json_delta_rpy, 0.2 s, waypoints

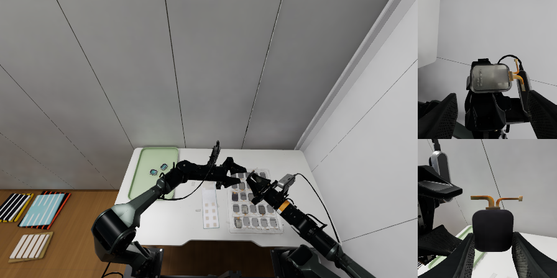R 244 -124 366, 76 65 -3, 60 -73 -32, 33. L 247 -77 386, 8 -97 -24, 21 -22 95, 59. Camera -78 52 977, 65 0 -76, 1 -100 1

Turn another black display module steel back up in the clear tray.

{"right": {"rotation": {"roll": 0.0, "pitch": -0.1, "yaw": -0.1}, "grip": 0.26}, "left": {"position": {"x": 4.1, "y": -12.4, "z": -3.9}, "rotation": {"roll": 0.0, "pitch": 0.0, "yaw": -0.3}, "grip": 0.60}}
